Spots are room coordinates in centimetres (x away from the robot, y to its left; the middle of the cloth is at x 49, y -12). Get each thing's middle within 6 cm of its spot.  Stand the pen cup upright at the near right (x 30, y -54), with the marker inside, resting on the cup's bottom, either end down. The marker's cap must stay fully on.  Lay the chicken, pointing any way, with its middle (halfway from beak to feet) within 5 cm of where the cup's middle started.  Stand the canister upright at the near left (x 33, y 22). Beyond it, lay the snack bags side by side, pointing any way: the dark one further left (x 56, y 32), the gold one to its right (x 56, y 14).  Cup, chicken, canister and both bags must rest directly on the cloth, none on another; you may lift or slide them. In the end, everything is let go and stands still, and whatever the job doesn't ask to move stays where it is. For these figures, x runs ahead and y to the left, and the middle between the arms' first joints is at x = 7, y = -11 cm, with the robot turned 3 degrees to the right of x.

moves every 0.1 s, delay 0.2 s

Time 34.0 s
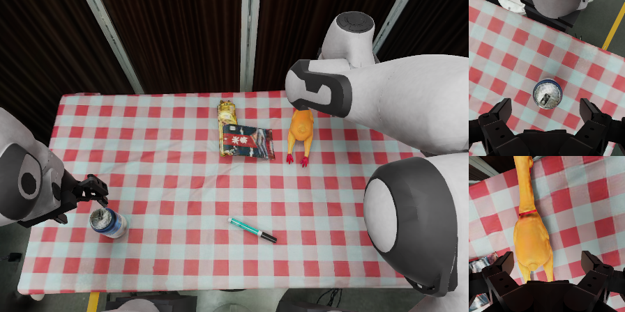C567 R553697370502600502596498471085e553573268 L409676292510598482408502460085e430563198

R484506514497493502500 L499495498
R484506514497493502500 L499498499
R485506513497493502500
R487506510497495502500
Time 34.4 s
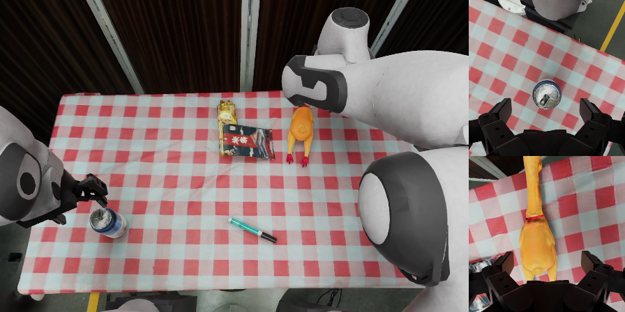C567 R551698373502600502597499476085e552574270 L409675291509598481409501459085e431564197

R488506508498496502500
R489505506498496502500
R490504505498497502500
R490504505498497502500
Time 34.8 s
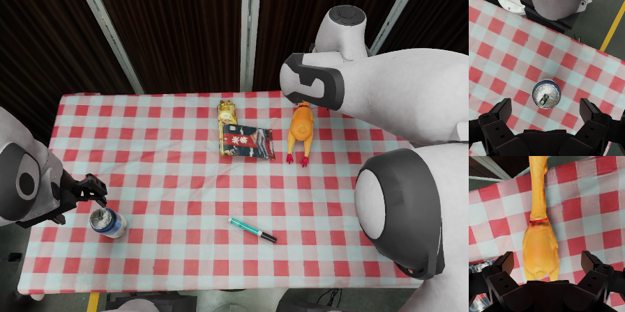C567 R550698374502600502598499478085e552575271 L409674291509598482409501459085e431564197

R490504505498497502500
R490504505498497502500
R490504505498497502500
R490504505498497502500
R490504505498497502500
R490504505498498502500
R492503504
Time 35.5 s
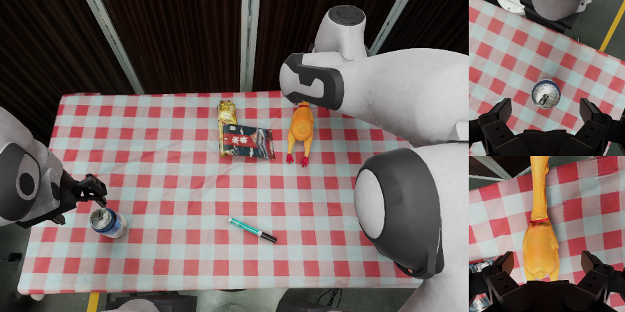C567 R550699375502600502598499479085e552576272 L409674291509598481409500459085e431564197

R495502503
R497501501
R498500500
R498499500
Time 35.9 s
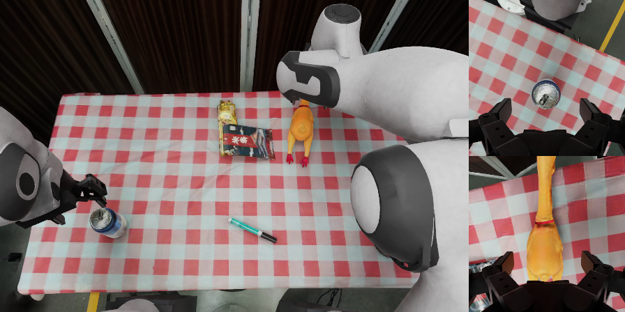C567 R548700376501600501598499481085e552577273 L409674291509598481409500459085e431564197

hold
hold
hold
hold
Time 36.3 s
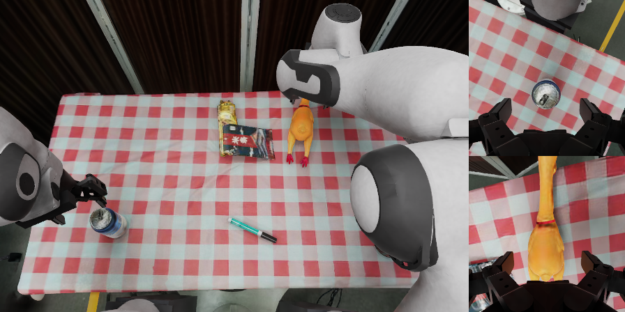C567 R548699376500600500598500481085e552577273 L409674291509598481409500459085e431564197

hold
hold
hold
hold
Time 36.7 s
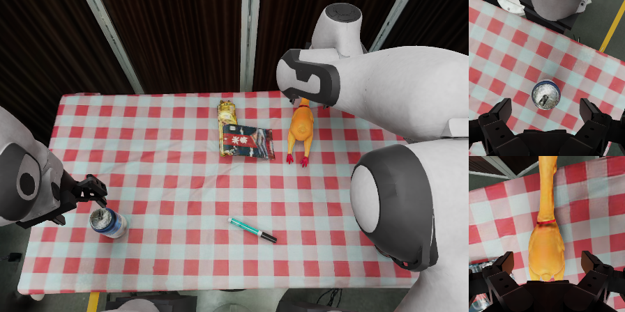C567 R547699376500600500598500481085e552577274 L409675291509598481409500459085e431564197

hold
R499511497
R498523494
R498537494
R498547496
R499542497
R499537498
R499530498
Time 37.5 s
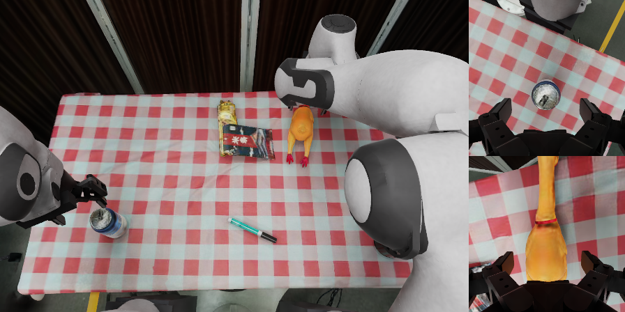C567 R547708375500600498598500481085e552580277 L409675291509598481409500459085e431564197

R498525500
R498524501
R498517501
R498510502
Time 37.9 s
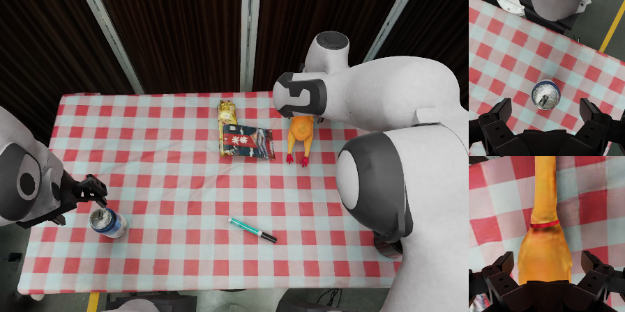C567 R548719374500600498598499481085e551585281 L409675291509598481409500459085e431564197

R498503502
R498499503
R498498503502500501460
R498498503502500501460
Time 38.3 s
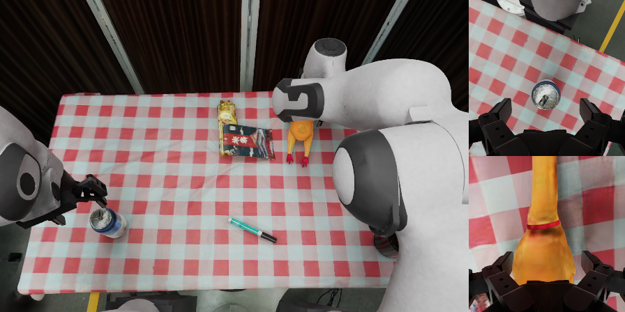C567 R548722373501600498598499481085e551587283 L409675291509598481409500459085e431564197

R498499502502500501460
R498499502502500500460
R498499502502500500460
R498499502502500500460
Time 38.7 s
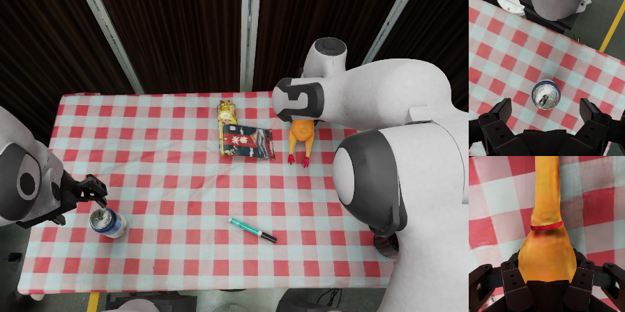C567 R547722374500600498598499481052e551587283 L409675291509598481409500459085e431564197

R498499502502500500460
R498499502502500500460
R498500501502500500460
R499500500
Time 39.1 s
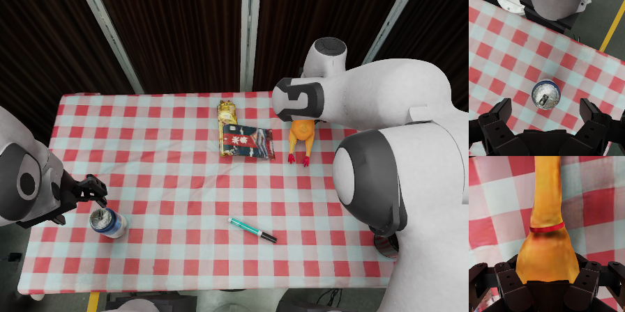C567 R547722374500600498598499481048e551587283 L409675291509598481409500459085e431564197

hold
R501501498
R501501498
R501489497
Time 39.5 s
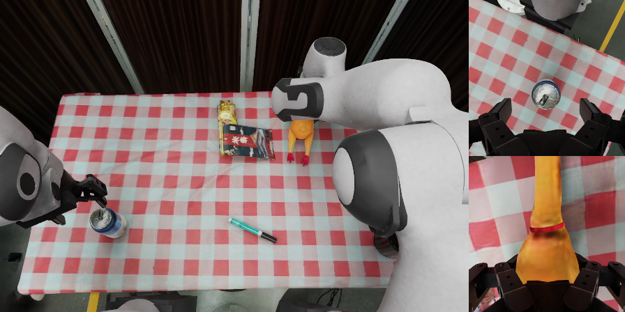C567 R547722375500600500598500481048e551587283 L409675291509598481409500459085e431564197

R501478496
R509463485
R516449472
R524454458
